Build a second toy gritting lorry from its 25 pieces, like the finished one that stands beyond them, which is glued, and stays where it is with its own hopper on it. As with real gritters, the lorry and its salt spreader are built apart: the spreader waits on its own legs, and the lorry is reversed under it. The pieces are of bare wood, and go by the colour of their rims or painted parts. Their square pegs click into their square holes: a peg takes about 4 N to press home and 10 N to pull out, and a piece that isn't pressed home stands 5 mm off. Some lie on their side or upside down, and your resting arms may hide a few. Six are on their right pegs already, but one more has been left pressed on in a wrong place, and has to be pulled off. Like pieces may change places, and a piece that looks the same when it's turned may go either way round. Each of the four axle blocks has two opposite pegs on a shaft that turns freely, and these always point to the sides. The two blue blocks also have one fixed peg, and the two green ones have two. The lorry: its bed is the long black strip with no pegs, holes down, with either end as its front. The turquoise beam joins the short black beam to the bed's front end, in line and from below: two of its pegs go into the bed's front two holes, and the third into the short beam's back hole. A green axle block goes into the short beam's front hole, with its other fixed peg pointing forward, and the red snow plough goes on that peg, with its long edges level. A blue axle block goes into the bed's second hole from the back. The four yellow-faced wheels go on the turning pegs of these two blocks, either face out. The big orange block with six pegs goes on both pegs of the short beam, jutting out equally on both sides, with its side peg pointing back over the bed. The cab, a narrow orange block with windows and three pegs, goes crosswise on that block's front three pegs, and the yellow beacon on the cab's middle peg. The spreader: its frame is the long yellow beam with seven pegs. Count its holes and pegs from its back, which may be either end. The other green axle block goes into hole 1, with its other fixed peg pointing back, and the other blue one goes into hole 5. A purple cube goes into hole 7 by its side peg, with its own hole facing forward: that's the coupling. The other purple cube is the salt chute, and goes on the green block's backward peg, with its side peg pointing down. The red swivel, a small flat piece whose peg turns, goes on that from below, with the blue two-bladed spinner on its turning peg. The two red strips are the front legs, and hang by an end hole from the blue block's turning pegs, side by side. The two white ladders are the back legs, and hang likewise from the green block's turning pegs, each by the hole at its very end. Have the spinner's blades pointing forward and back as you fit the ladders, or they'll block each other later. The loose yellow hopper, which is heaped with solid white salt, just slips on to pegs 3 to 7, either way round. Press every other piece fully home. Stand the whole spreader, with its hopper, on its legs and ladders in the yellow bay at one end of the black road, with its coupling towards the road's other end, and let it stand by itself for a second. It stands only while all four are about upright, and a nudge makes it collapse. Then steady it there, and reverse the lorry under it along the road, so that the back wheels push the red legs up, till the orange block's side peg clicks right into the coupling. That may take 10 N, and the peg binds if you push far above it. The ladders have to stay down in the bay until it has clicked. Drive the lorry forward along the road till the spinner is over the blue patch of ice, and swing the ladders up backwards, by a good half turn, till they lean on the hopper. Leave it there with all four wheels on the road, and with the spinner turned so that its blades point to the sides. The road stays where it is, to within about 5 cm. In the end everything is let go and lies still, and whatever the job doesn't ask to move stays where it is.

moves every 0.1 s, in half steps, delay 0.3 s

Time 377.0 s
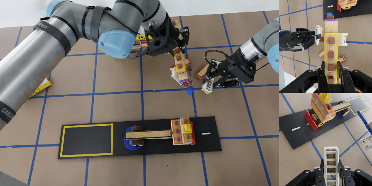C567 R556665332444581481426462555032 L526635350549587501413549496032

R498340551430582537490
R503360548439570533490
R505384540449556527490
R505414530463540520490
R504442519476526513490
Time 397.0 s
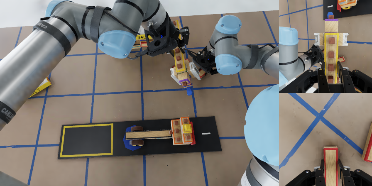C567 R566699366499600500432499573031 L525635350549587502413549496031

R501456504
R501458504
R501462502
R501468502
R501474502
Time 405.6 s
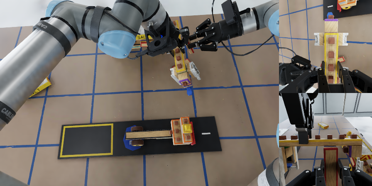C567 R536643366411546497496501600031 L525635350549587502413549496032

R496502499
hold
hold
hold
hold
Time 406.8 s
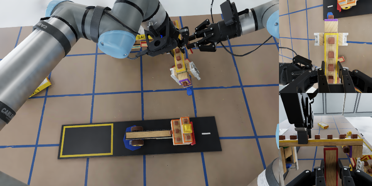C567 R535644366411546497497501600031 L525635350549587502413549496032

R516486500
R526478502
R530474503
R534472504
R536470504
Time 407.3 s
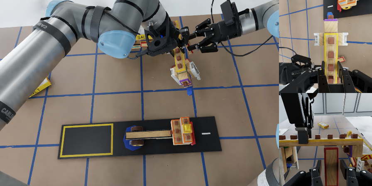C567 R536643366411546496497501600047 L526635350549587501413549496031

R536470502
R536470502
R533474501500500500506
R530476503500500500506
R522480503500500500506
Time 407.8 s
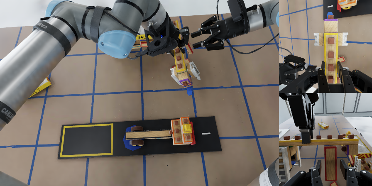C567 R540640366411546496497501600047 L526635350549587502413549496031

R518484502502500499506
R512490503
R508492502
R506492501
R504494501
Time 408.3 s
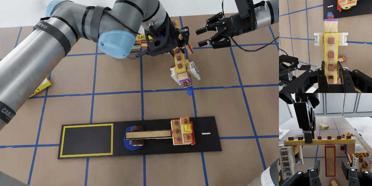C567 R544637366411546496497501600053 L525635350549587502413549496031

R504494501
R502496500
hold
hold
hold
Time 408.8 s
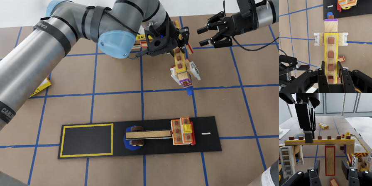C567 R545637366411546497497501600053 L525635350549587502413549496031

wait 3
L494500499502502500490
L488500497506506501490
L478500497510512502490
L466498496513516505490
L456498496517522506490
L446498496519528506490
L436496493522532509490
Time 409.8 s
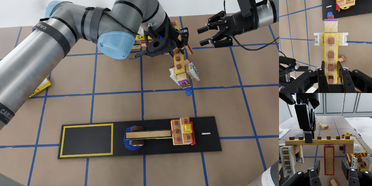C567 R545636366412546497497500600053 L525636349548588502412548499031

L427496489524536510490
L419498487528540513490
L411498484530546513490
L406500480531550515490
L401500477531554515490
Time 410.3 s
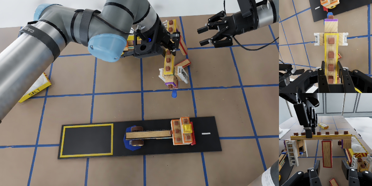C567 R545636366412546497497500600053 L518635349546589504412545514031

L395502474531556517490
L392504469533558518490
L389506466532562520490
L388506462532564520490
L387508457532566522490
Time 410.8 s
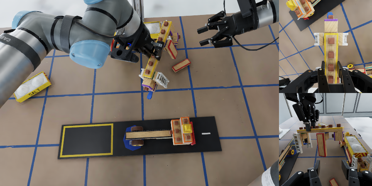C567 R545636366411546497497500600053 L502635345540591507417533545031

L385510455530568523490
L384512451530570523490
L385514447527570525490
L387516445527570525490
L390518442525570524490
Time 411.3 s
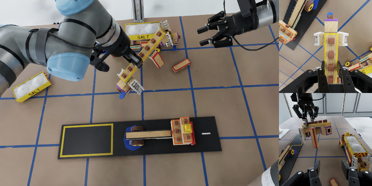C567 R545636366411546497497500600053 L488636340534594510432517572031

L393520440523570526490
L395520439521570525490
L399522438519570525490
L404522437517568524490
L408524438515566524490
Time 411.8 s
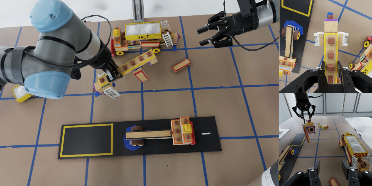C567 R545636366411546497497500600053 L471639332526596512462498593031

L414524439513564522490
L419524440512560521490
L425524442510558521490
L431522445508554520490
L438522449508550518490
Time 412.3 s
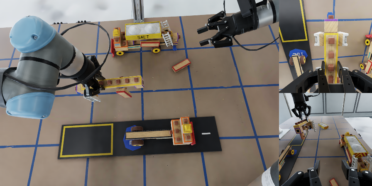C567 R545636366411546497497500600053 L455642322518598513501486599031

L443520452507544516490
L450518458505540513490
L458516461503534513490
L464514469504528511490
L471512475502522509490
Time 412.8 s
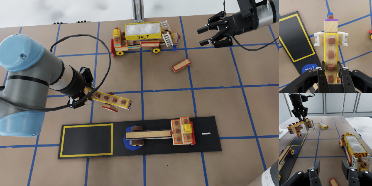C567 R545636366411546497497500600053 L445646313512598514530483594031

L479508483503516507490
L486506489501510504490
L491504494501506502490
L495502497
hold
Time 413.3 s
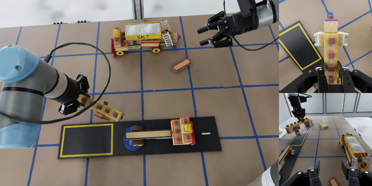C567 R545636366411546497497500600053 L441648309509599514543484589031

hold
hold
hold
hold
hold
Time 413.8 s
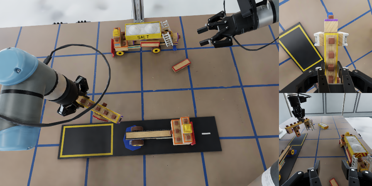C567 R545636366411546497497500600053 L440648308508599514546484587031

hold
R499508498499498498500
R490530491500490490500
R479562483501480478500
R471600475505468462500
R468636472508460446500
R469664474513452433500
R473682485519448420500
R482690500523448411500
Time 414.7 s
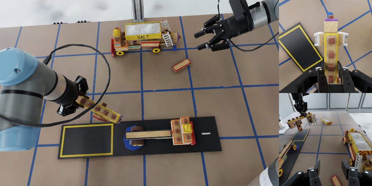C567 R543641365415551492491501600053 L440648308508599514546484587031

R489684520530452406500
R495668540534458405500
R498642555539464411500
R495614565542472417500
R495586567540478427500
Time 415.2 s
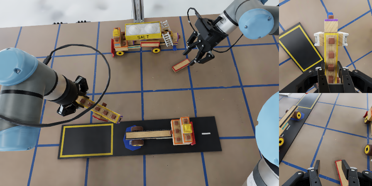C567 R539669362449584479464501593053 L440648308508599514546484588031

R492560560536484441500
R493540548528490457500
R495524532519494472500
R496514518510496484500
R496508507506498491500
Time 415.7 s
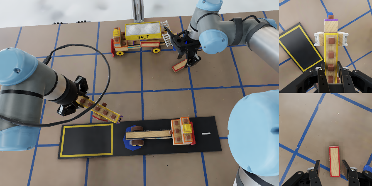C567 R538686371490599493450501587053 L440648308508599514546484588031

R497504503
hold
hold
hold
hold
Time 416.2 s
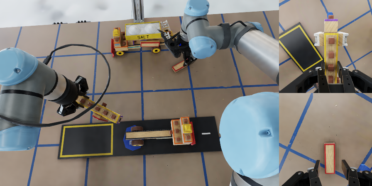C567 R538688374500600500449500586053 L440648308508599514546484588031

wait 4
R500502500
R500506500
R500512500
R500518500498500501500
R500522500
R502526500
R502526500
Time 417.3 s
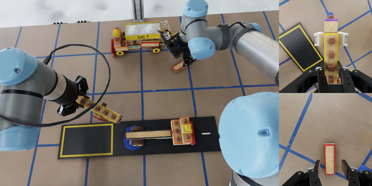C567 R538689374500600500448500586053 L440648308508599514546484588031

R502520500
R502518500
R502518500
R500518500
R500518500
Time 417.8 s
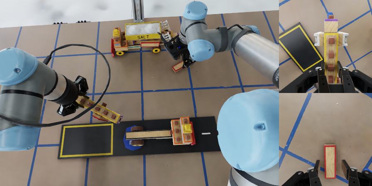C567 R538692374499600499448501586053 L440648308508599514546484588031

R500516500
R500514500
R500512500
R500512500
R500512502
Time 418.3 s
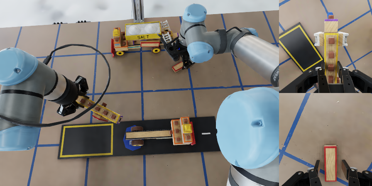C567 R538695374499600499448501586053 L440648308508599514546484588032

R501510502
R500510502
R500508500
R500508500
R500508500
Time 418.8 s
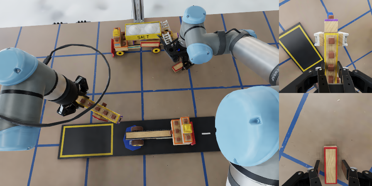C567 R538697374499600499448501586053 L440648308508599514546484588032

R500508500
R500508500
R500508500
R500508500
R500508500
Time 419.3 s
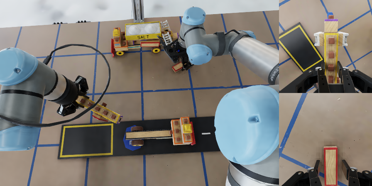C567 R538698374499600499448501586053 L440648308508599514546484588032

R502508500
R501506502500500500460
R501504502500500500460
R500502502500500500460
hold
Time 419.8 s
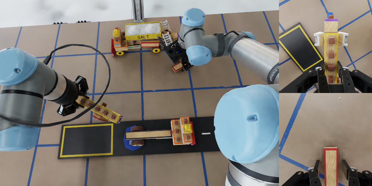C567 R538699374499600499448501586053 L440648308508599514546484588032

R500498502500500500460
R500498502500500500469
R500498502500500500469
R500498500500500500469
hold
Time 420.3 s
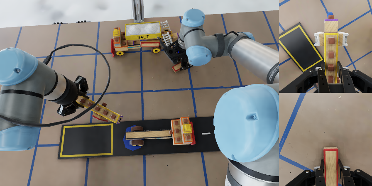C567 R538700374499600499448501586031 L440648308508599514546484588032

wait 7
R500498500
R500496500
R500490500
R500484500
R500478500
R500472502
R501466502
R501462504
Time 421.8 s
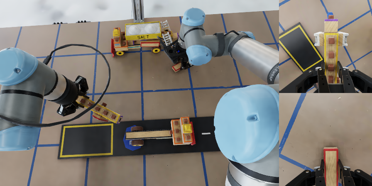C567 R538699374499600499448501586031 L440648308508599514546484588032

R501464502
R500468502
R500474502
R500480502
R499486504
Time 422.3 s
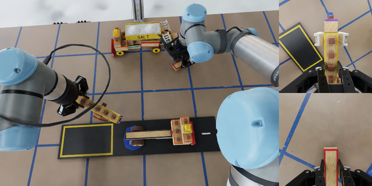C567 R538694374499600499449501586031 L440648308508599514546484588032

R499492504
R499494504
R500496502
R500498502
hold
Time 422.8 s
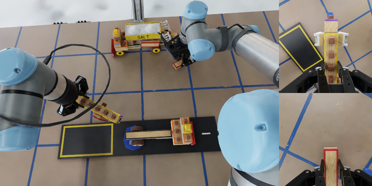C567 R538692374499600499449501586031 L440648308508599514546484588032

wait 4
R498502500
R489504495495498503490
R478506491490492506490
R460508485484486509490
R444512477476480513490
R428512467470476516490
R411512457464470520490
R397508447457468525490
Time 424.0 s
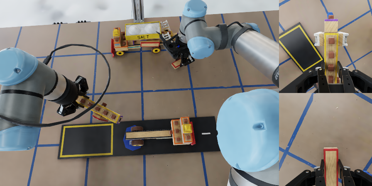C567 R535691373497600496446502584031 L440648308508599514546484588032

R385500438454464530490
R377492428449464533490
R371482421446464537490
R364470413443464540490
R361458408443466542490
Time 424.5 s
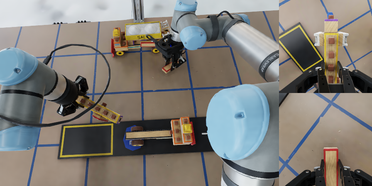C567 R524692368490597479435510575031 L440648308508599514546484588032

R360446406443470544490
R360436404442472546490
R362426404442476546490
R364418405444482547490
R367412408444486545490
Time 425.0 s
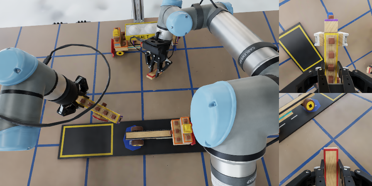C567 R501687354477581447418514556031 L440648308508599514546484588032

R372408413447490543490
R379406421450494540490
R385408428455498537490
R394412436457500533490
R404418443462504530490
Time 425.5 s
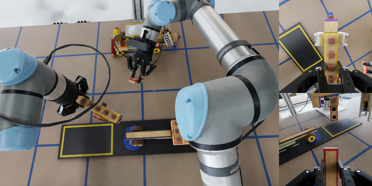C567 R481674341467556424411508545031 L440648308508599514546484588032

R415426451465504525490
R426436458470506522490
R436446467476506517490
R451458474480506514490
R463472481486504509490
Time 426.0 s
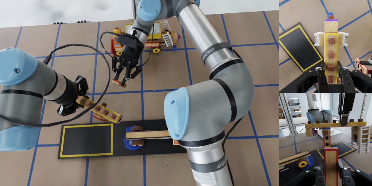C567 R465661331459532414410502544031 L440648308508599514546484588032

R478484489490502506490
R487492493493502503490
R493498496
hold
hold
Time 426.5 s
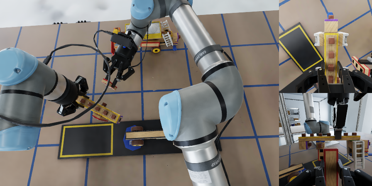C567 R458654327455521413411500546031 L440648308508599514546484588032

hold
hold
hold
hold
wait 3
R501500496
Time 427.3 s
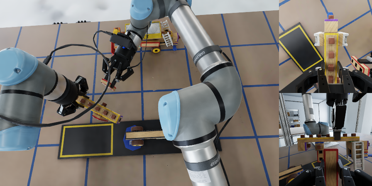C567 R458654327455519413411500546031 L440648308508599514546484588032

R500502482
R501506459
R503506433
R506510411
R510512402
R510510412
R509506434
R506502458
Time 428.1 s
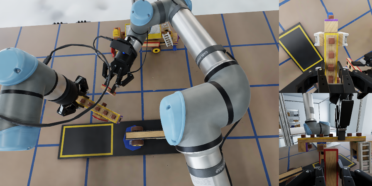C567 R458656320455519413411501546031 L440648308508599514546484588032

R503498478
R503496488
R501496494
R500496498
hold
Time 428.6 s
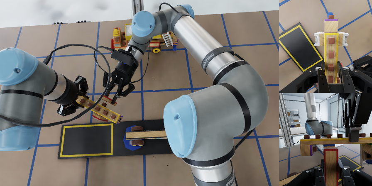C567 R459658311455519413411501546031 L440648308508599514546484588032

hold
hold
hold
hold
hold
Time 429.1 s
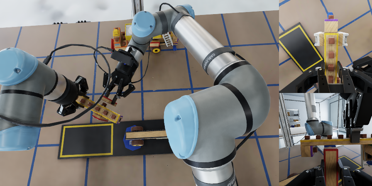C567 R459657311455519413411500546031 L440648308508599514546484588032

R500500500
R499500498501500502490
R499502496
R497502495
R497502493
R497502493
R496502491
R496502491
R498502491
R497502493
R497502493
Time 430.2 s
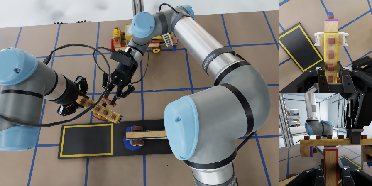C567 R459657310455519413411499546032 L440648308508599514546484588032

R497502493
R497502493
R499502496
hold
hold
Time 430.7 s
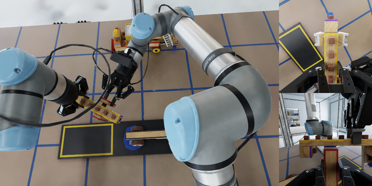C567 R458657309455519413411499546032 L440648308508599514546484588032

hold
R499500498
R497500495
R497502495
R497502493
R497502493
R497502493
R497502493
R497502493
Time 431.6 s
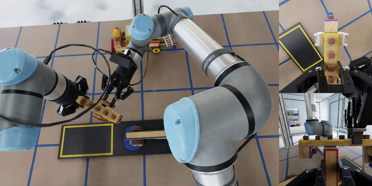C567 R458658308454519413411499546032 L440648308508599514546484588032

R497502493
R497502493
R497500495
R499500496
hold
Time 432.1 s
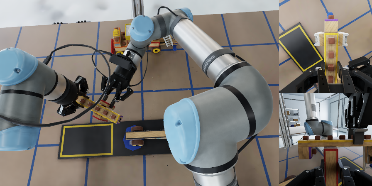C567 R457658307454519413411499546032 L440648308508599514546484588032

hold
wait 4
R499500498500498498516
R498500500500498498516
R500498502500498498516
R503496505500498500516
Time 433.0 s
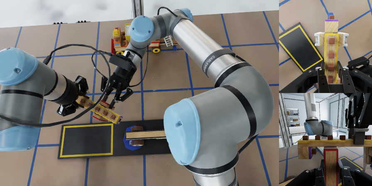C567 R457658307454519413411499546032 L440648308508599514546484588031

R506490512500500500515
R510488519
R513484525
R516482530
R517480533
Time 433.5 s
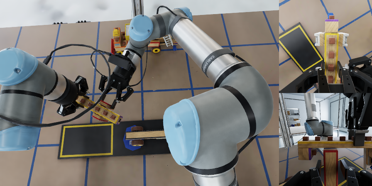C567 R457657307455520413411499546047 L440648308508599514546484588031

R519478535
R519478535
R519478533
R518480531498500500540
R514482528498500500540
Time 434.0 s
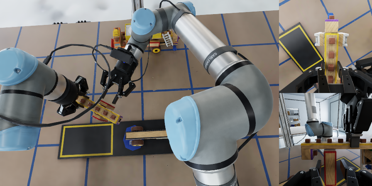C567 R459654311455520413411499546048 L440648308508599514546484588031

R512488521500500500540
R509492516500500500540
R506496512500500500529
R504500507500500500514
R503502505
